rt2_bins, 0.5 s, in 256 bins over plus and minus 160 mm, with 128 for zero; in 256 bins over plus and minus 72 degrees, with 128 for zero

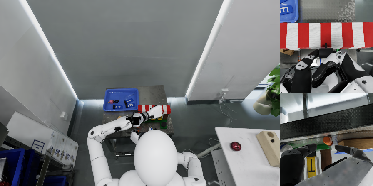R 401 68 25, 80 -10 -59, 20 98 10, 34, tips -4 107 213, -5 159 205, -15 117 145, -33 120 143, -51 125 142. L 498 -66 198, 33 -3 -94, -1 -100 3, 30, tips 86 100 177, 88 160 182, 74 120 126, 90 121 117, 107 125 111. Camera -59 52 1117, 62 -1 -78, -1 -100 0

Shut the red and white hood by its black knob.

0 128 128 128 128 128 128 174 128 128 128 128 128 128 128 128 128 128 128 128 128 128 128 120 128 118 128 131 129 132 128 124 129 129 132 129 128 128 128 128 128 128 128 128 128
